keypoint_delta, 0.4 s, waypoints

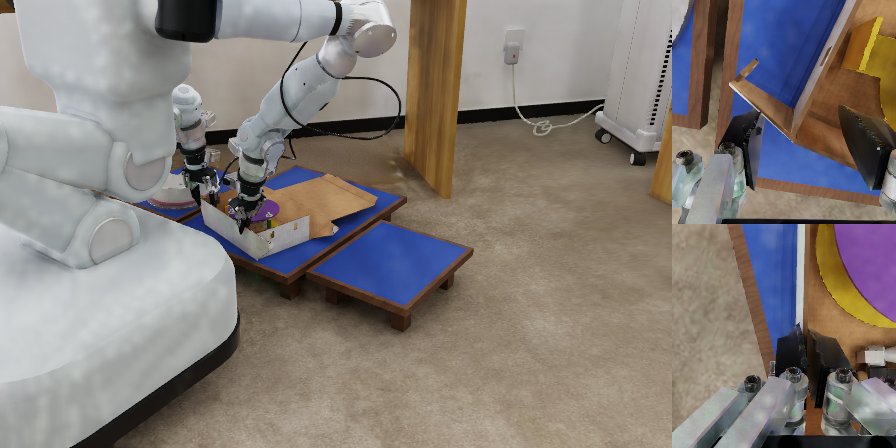R -232 804 1512, -22 94 27, 77 0 64, 3. L -344 803 1663, 9 98 18, 90 0 -43, 49. Camera 959, 0 46 89, 100 0 0

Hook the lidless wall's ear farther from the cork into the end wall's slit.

R501500501503500503496500497 L498499512482500497538499494
